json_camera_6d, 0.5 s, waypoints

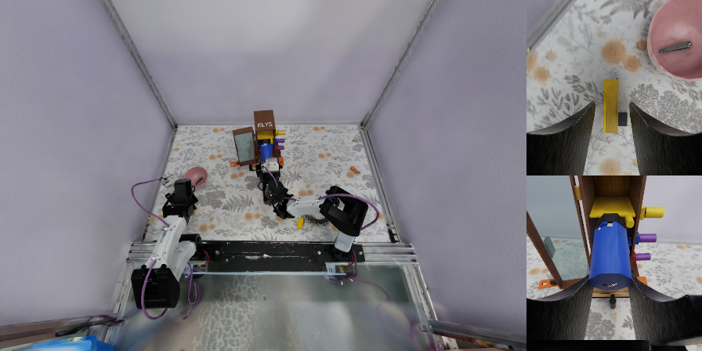R 16 -59 900, -7 -91 41, 100 -7 1, 46. L -363 116 959, -48 -16 86, 77 -56 32, 45. Camera 957, -2 -51 -86
{"right": {"position": [0.016, -0.059, 0.900], "rotation": [-0.020, -0.409, -0.913, 0.997, -0.073, 0.011], "gripper": 0.046}, "left": {"position": [-0.363, 0.116, 0.959], "rotation": [-0.428, -0.816, -0.389, 0.767, -0.556, 0.322], "gripper": 0.045}}

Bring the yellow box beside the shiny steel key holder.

{"right": {"position": [0.017, -0.048, 0.924], "rotation": [-0.021, -0.426, -0.905, 0.997, -0.071, 0.010], "gripper": 0.000}, "left": {"position": [-0.363, 0.116, 0.959], "rotation": [-0.428, -0.816, -0.388, 0.767, -0.555, 0.322], "gripper": 0.045}}
